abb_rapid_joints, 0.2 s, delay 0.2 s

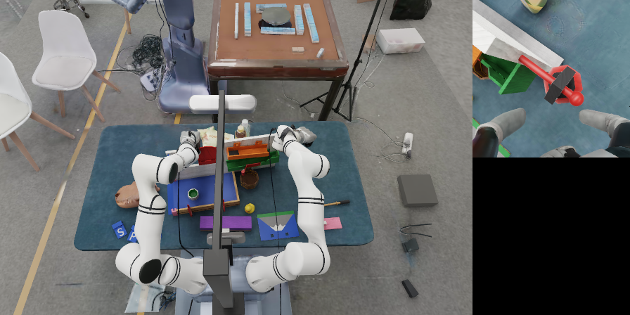R joints 95 -69 -8 -57 91 50 -79, 557 -310 230, 11 33 -94, 68 -72 -17, 53, tips 0 89 132, -12 135 153, -15 79 83, -30 81 74, -49 81 77. L joints -118 -71 32 -81 134 -18 -140, 534 123 233, -10 -38 -92, 99 8 -14, 3, tips 1 97 111, 26 105 139, 27 71 84, 38 80 72, 51 86 60. Camera -151 -24 1290, 52 -2 -85, -4 -100 0
T_ROB_R: MoveAbsJ [94.6,-68.8,-8.1,-57.2,91.0,49.7,-78.7], vmax, fine, tool0;
T_ROB_R: g_MoveTo 53.2;
T_ROB_R: Set_thumb [0.2,88.8,132.5];
T_ROB_R: Set_index [-12.2,134.8,153.0];
T_ROB_R: Set_middle [-14.5,78.8,83.1];
T_ROB_R: Set_ring [-30.3,80.9,74.0];
T_ROB_R: Set_little [-49.2,80.9,76.8];
T_ROB_L: MoveAbsJ [-117.5,-70.7,31.6,-81.0,134.0,-17.9,-139.9], vmax, fine, tool0;
T_ROB_L: g_MoveTo 2.5;
T_ROB_L: Set_thumb [0.8,96.8,111.4];
T_ROB_L: Set_index [25.7,105.0,139.0];
T_ROB_L: Set_middle [27.4,71.3,84.3];
T_ROB_L: Set_ring [38.0,79.5,71.9];
T_ROB_L: Set_little [51.2,85.9,59.6];

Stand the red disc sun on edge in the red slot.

T_ROB_R: g_MoveTo 60.7;
T_ROB_R: Set_thumb [0.2,89.1,132.2];
T_ROB_R: Set_index [-12.2,133.9,152.9];
T_ROB_R: Set_ring [-30.3,80.9,74.1];
T_ROB_R: Set_little [-49.3,80.9,76.9];
T_ROB_L: MoveAbsJ [-115.6,-71.9,29.7,-80.5,135.8,-19.6,-140.6], vmax, fine, tool0;
T_ROB_L: g_MoveTo 0.0;
T_ROB_L: Set_thumb [0.9,96.7,111.7];
T_ROB_L: Set_middle [27.3,71.3,84.2];
T_ROB_L: Set_ring [38.0,79.5,72.0];
